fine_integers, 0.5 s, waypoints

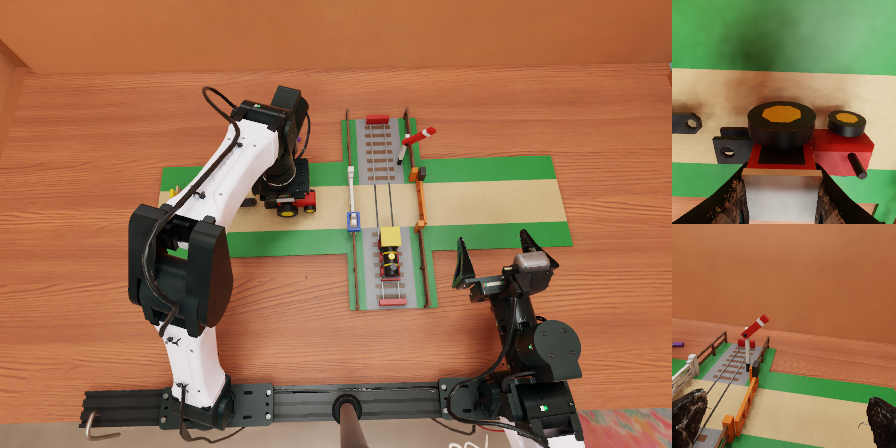R 245 -226 183, 99 9 -5, 9 -99 5, 96. L 385 127 75, 0 0 -100, 3 -100 0, 37. Camera 61 35 795, 34 -1 -94, -3 -100 0
24454,-22615,18256,-22469,-1543,-21485,9609,38510,12677,7495,-31400,-518,-63,3660

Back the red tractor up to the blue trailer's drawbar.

24454,-22614,18269,-22445,-1519,-21489,9607,39335,13158,6860,-31464,-334,33,2650
